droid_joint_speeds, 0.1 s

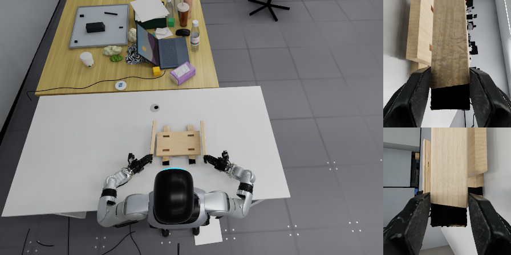R joints 5 -34 -19 7 92 77 16, 246 -138 85, 55 79 -27, -3 -31 -95, 36. L joints 9 49 -2 2 -107 47 -19, 258 143 91, 65 -73 -21, -2 -28 96, 36. Camera -103 -40 1097, 46 -2 -89, -4 -100 1

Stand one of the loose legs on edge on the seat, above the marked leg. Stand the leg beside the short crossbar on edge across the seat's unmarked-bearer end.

[-0.11, 0.37, 0.19, 0.11, -0.10, -0.20, 0.07, 1.00, -0.10, -0.49, 0.05, 0.08, 0.09, 0.08, 0.18, 1.00]
